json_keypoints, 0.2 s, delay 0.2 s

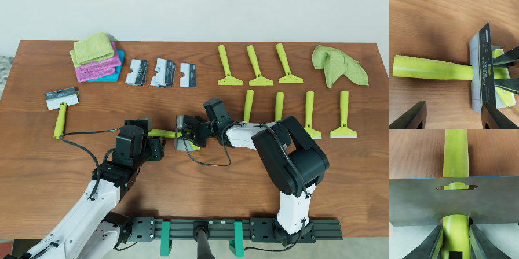R 321 72 18, 5 80 -60, 100 -7 -1, 23. L 276 152 95, 61 -30 -74, -5 -94 34, 45. Camera 64 34 794, 34 -1 -94, 0 -100 1
{"right": {"points": [315.3, -24.0, 90.3, 300.0, 73.5, 18.7, 342.9, 70.3, 18.2]}, "left": {"points": [203.1, 188.0, 183.1, 274.5, 122.0, 105.7, 277.6, 182.8, 83.7]}}

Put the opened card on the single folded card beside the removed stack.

{"right": {"points": [315.2, -24.1, 90.3, 311.4, 72.5, 18.5, 331.4, 71.0, 18.3]}, "left": {"points": [210.5, 138.0, 159.0, 281.9, 71.5, 80.3, 286.0, 140.6, 59.0]}}
